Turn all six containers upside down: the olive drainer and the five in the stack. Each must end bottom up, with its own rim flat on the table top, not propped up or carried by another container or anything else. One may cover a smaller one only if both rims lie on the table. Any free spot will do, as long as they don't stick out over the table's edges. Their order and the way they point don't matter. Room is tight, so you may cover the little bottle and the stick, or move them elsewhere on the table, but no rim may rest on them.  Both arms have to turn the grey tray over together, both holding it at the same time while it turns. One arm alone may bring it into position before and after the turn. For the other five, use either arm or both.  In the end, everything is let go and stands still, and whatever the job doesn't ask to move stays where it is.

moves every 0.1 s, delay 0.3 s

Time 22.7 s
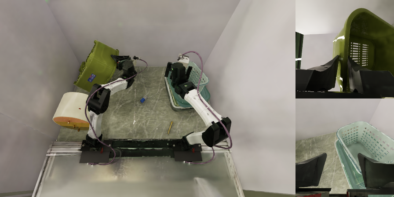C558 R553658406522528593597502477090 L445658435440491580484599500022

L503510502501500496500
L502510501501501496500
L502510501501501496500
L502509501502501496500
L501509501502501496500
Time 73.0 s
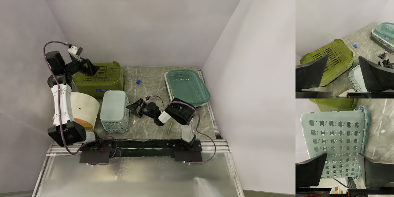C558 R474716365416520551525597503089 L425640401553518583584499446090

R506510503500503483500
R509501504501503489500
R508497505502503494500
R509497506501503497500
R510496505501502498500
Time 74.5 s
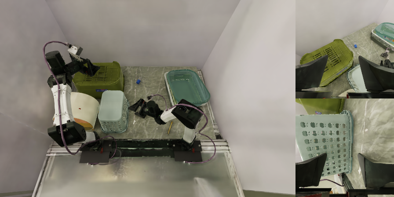C558 R479720365423537552544590500089 L425640401553518583584499446090

R501498501
R501498501
R501498501
R501498501
R501498501
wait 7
R499501515498501501490
R498502530495501502490
R496502540494501503492
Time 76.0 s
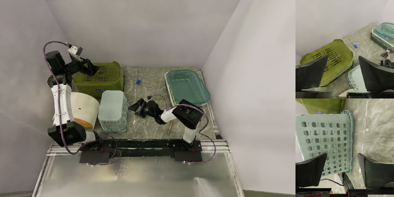C558 R479720365423537552544590500089 L425640401553518583584499446090

R490503545492500504488
R488505540491497504489
R488506536490496504493
R483506536489496504491
R478506535489497504492
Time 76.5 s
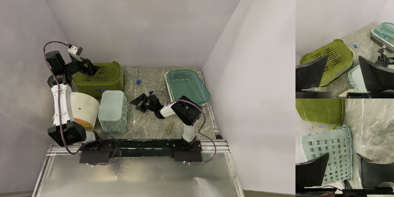C558 R481719379425537555542591495073 L425640401553518583584499446090

R477506525490497503494
R473507522491497503493
R470508521490497503493
R472508519492498503495
R472508517492498502495
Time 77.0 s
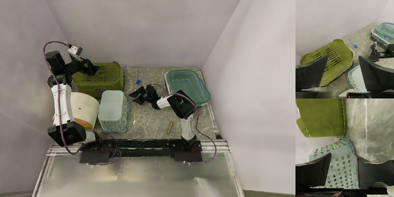C558 R476719394423538552538592488061 L425640401553518583584499446090

R475508513492499502495
R473507513493498502500
R480507508494499501500
R482508498495498501500
R484508490496498500500
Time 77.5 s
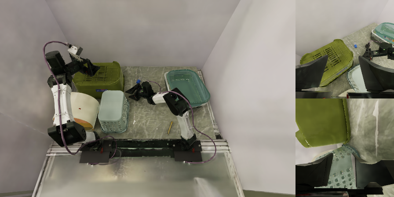C558 R468720402422539550535592483051 L425640401553518583584499446090

R481506488497498501500
R482506489497498501500
R482506489
R484506492
R484506492
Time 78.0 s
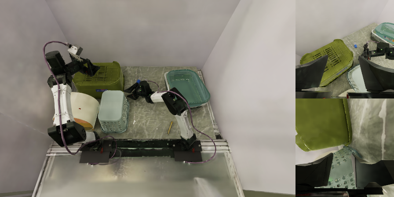C558 R465720403422540548535592480051 L425640401553518583584499446090

R484506491
R484506492
R487506494
R489506497
R490506498
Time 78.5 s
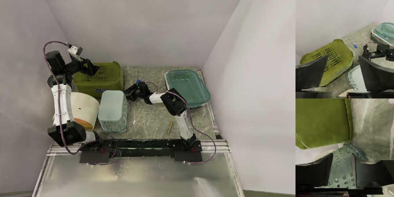C558 R462720400421540547535592479051 L425640401553518583584499446090

R491506498
R491506498
R491506498
R490506498
R490506498
R491504498
R492501499
R492500500
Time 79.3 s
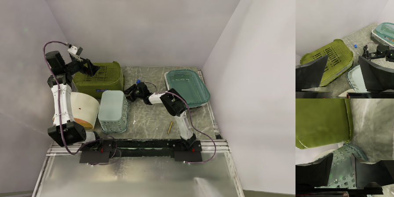C558 R461721399422541547535591479051 L425640401553518583584499446090

R492500500
R492500500
R492500500
R492500500
R493500500
R496500500
R498500500
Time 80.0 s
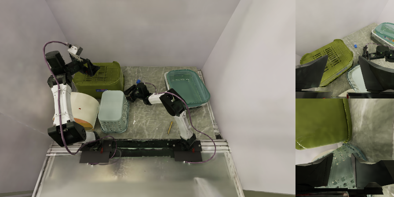C558 R460722399422541547535591478051 L425640401553518583584499446090

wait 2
R500500498
R499500495
R499500492
R500500489
R500500489
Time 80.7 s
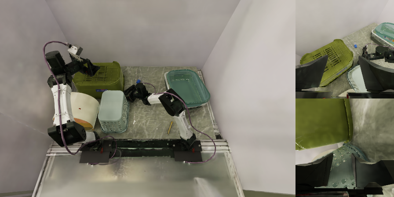C558 R459722398421541546534591478051 L425640401553518583584499446090

R502500490
R503500491
R503500492
R503500492
R503500492
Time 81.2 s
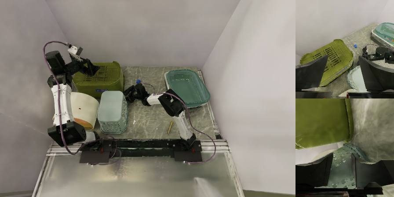C558 R458722398422540547534591478051 L425640401553518583584499446090

R503500492
R503500492
R503500492
R503499492
R503499493
R501494495
R499491497
R499491497
R499491497
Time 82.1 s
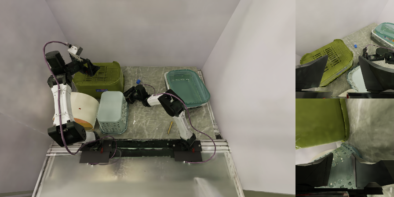C558 R459724396422542547535591477051 L425640401553518583584499446090

R499491497
R499491497
R499491497
R499491497
R500492498
R500492499
R500494500
R500496500
R500497501
R500498501
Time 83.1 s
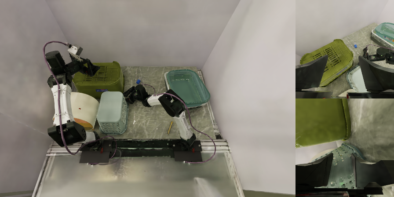C558 R459723396422541547535591478051 L425640401553518583584499446090

R500497501
R510491506
R520485511
R532474513503498492500
R542465514505497484500
R551465515507496476500
R553468513507495472500
R552478511506494470500
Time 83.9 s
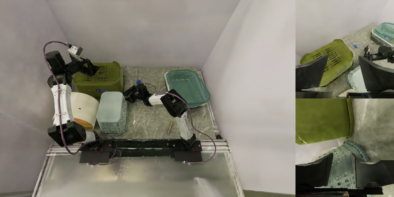C558 R460720395421541546535591478051 L425640401553518583584499446090

R554490508504494468500
R548502505501495472500
R550503505501496472500
R552499506502496472500
R549495507503497475500
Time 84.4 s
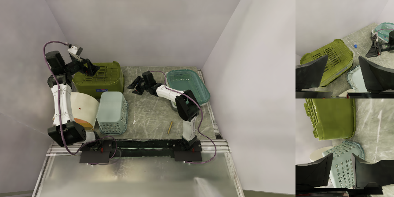C558 R477701399431555547558581491051 L425640401553518583584499446090

R551487508505497476500
R554484507505497475500
R550487507504497477500
R553486508504497476500
R556487507504497474500
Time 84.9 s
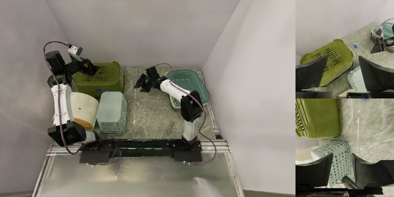C558 R490699400445570545577563497051 L425640401553518583584499446090

R553489505503497476500
R555486505503497475500
R558485504503497474500
R554485505503497476500
R556485505503497475500
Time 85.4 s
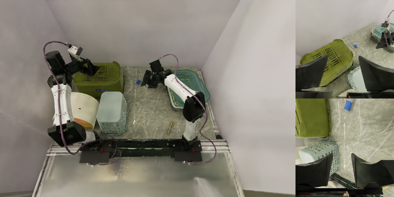C558 R502693402458577548589546503051 L425640401553518583584499446090

R559486503502497473500
R554487503502497475500
R556487503502497474500
R558489503501497473500
R552491502500498475500
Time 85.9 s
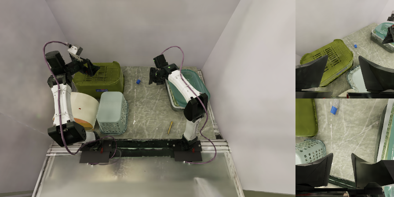C558 R516686403474582550596524510051 L425640401553518583584499446090

R551493503500498475500
R547498503500498476500
R545501503499498476500
R539500503499499480500
R534503503498500482500
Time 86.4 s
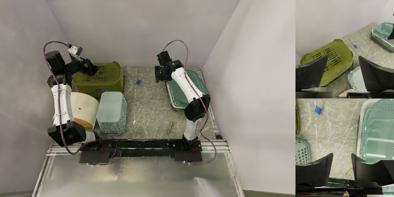C558 R531681404492584553599499516051 L425640401553518583584499446090

R531506503498500484500
R529508502498500485500
R527510502497501485500
R526512501497501486500
R525511502498501486500
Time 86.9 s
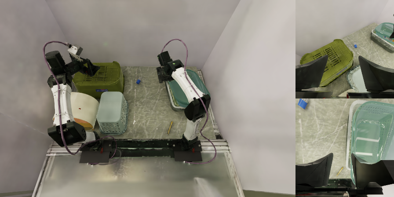C558 R538680404503584554597484520051 L425640401553518583584499446090

R525513502498501486500
R522509503498501489500
R519503504500502491500
R516500504500502493500
R515501503500502494500
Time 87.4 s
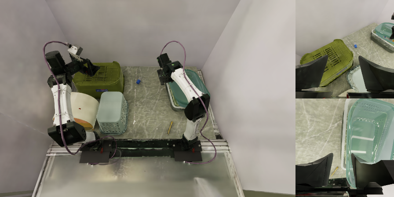C558 R542684404511584553594474522051 L425640401553518583584499446090

R515501503499502494500
R514501503499502495500
R514502502499502495500
R514502502499502495500
R514502502499502495500
R514502502499502495500
R514502502499502495500
R513502501499502495500
R510502501499502496500
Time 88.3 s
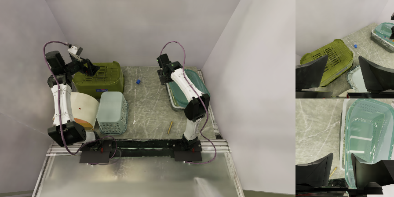C558 R543684404513584553593471522051 L425640401553518583584499446090

R506503500498501497500
R503503499
R503503499
R503503499
R502503499
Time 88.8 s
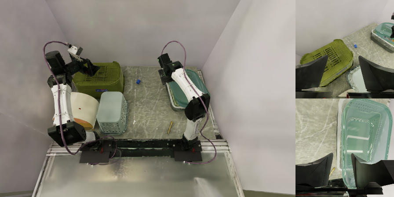C558 R546684405517583554592468521051 L425640401553518583584499446090

R502503498
R502503498
R502503499
R502503498
R502503499
R502503499
R502503499
R502503499
R506513498
R509521499498501498500
R511528499499501497500
R510524501
R506514504504500500500
R502502507506500501500
R502499507506500502500
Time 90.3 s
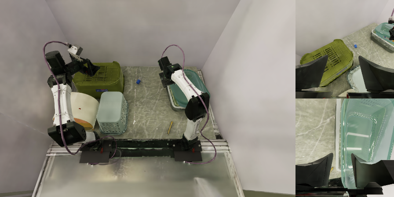C558 R549692403520585549591465522051 L425640401553518583584499446090

R502501505505500502500
R504504502504500501500
R504505501503500501500
R502504502503500501500
R502504503503500501500
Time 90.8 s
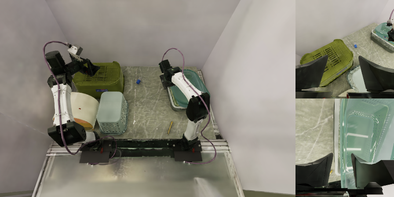C558 R550696403521584550591464522051 L425640401553518583584499446090

R502503502503500501500
R502500502503500502500
R501497502503500502500
R500496503503500502500
R499496502503500502500
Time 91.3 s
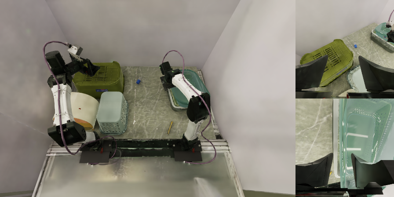C558 R552699403521584550591464522051 L425640401553518583584499446090

R498497501
R498497501
R499498500
R499498500
R499498500
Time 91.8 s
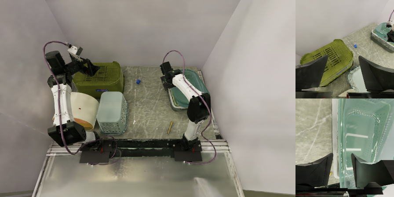C558 R552699404521583551591464521051 L425640401553518583584499446090

R498497501
R498497501
R499497501
R499498500
R499498500
R499498500
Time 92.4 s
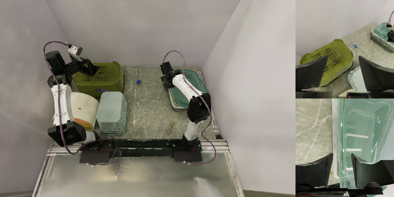C558 R552699403521583552591464521051 L425640401553518583584499446090

R499498500
hold
hold
R499499500
R499499500
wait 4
R499500500500499500460
R499500500500499500460
R499500500500499500462
